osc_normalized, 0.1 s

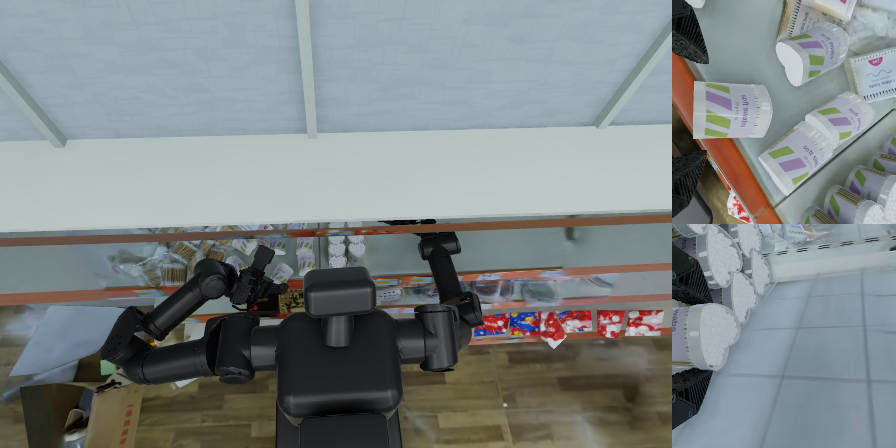R 606 -156 62, 61 76 -24, 77 -63 -4, 53. L 313 201 47, 44 -24 -87, -51 -86 -2, 78. Camera -191 16 1289, 50 -3 -87, -5 -100 0

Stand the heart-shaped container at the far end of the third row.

[0.000, -0.001, -0.006, 0.000, 0.000, 0.000, -0.56, 0.019, -0.016, -0.042, 0.000, 0.000, 0.000, -0.65]
